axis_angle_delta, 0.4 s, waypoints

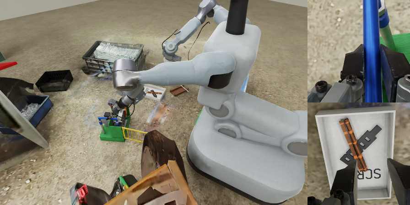R 432 -264 239, 17 2 -99, -11 99 0, 28. L 571 311 233, 54 47 -70, 38 -88 -29, 14. Camera -36 773 1090, 34 -62 -71, -88 -48 0

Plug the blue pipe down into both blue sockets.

right position: 0.0 0.0 0.0; rotation: 0.25 0.21 0.94 0.1; gripper: 2.8
left position: 0.0 0.0 -0.6; rotation: 0.75 0.67 -0.04 0.1; gripper: 0.0
